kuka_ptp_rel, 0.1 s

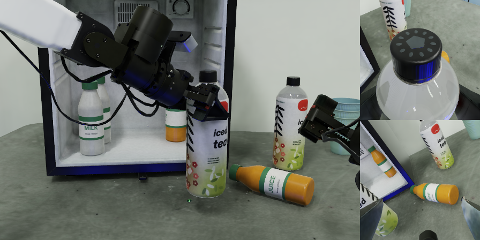R joints 5 7 12 -16 -10 29, 231 -248 177, 94 27 -22, 12 -85 -51, 88. L joints -50 90 62 -2 -3 1, 317 -56 196, 59 -63 -50, -73 -68 -1, 66. Camera -339 -108 346, 96 15 -25, 16 -99 0

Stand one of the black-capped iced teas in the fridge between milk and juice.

L: PTP_REL {A1 0.03, A2 0.01, A3 -0.03, A4 0.10, A5 0.06, A6 0.04}
L: GRIP(59.6)
